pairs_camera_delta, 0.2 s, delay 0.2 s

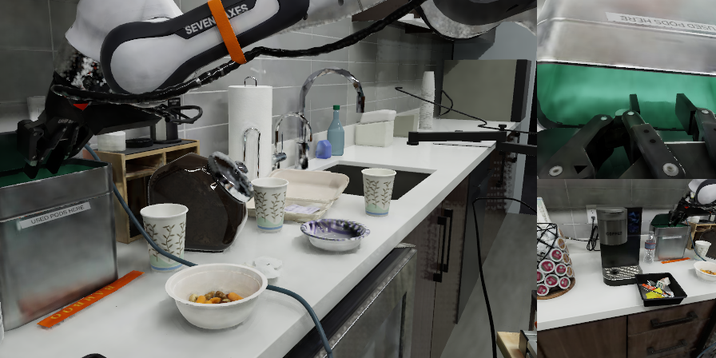R -355 -18 775, -52 76 39, -39 20 -90, 40. Camera 372, 0 -98 -21

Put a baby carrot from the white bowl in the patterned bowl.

position x=+36 y=-30 z=-29 rotation rx=+1.3 ry=-3.9 rz=+2.8 grip=-1
